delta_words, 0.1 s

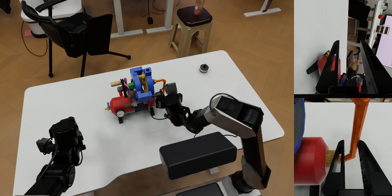R 76 702 524, -25 26 93, 97 0 26, 19. L -277 634 328, -35 46 82, -11 -89 45, 28. Camera 805, 0 82 57, 100 0 0

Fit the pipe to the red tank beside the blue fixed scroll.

R left 2 down 2 near 1 tipright 1 close 7 L tipaway 0 open 1
